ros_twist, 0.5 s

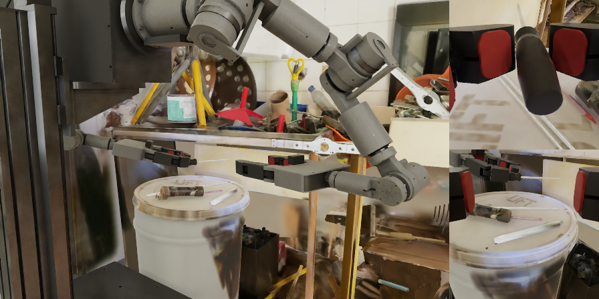R 351 -257 -37, 32 95 -6, 95 -32 0, 106. L 441 107 -93, 59 -78 -20, -79 -61 1, 3. Camera -597 -862 218, 78 60 -18, 61 -79 1

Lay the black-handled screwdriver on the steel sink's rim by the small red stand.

right_twist: {linear: {x: 0.000, y: 0.000, z: 0.000}, angular: {x: 0.00, y: 0.00, z: 0.00}}
right_gripper: {position: 0.106}
left_twist: {linear: {x: 0.087, y: -0.164, z: 0.209}, angular: {x: 0.00, y: -0.02, z: -0.57}}
left_gripper: {position: 0.000}
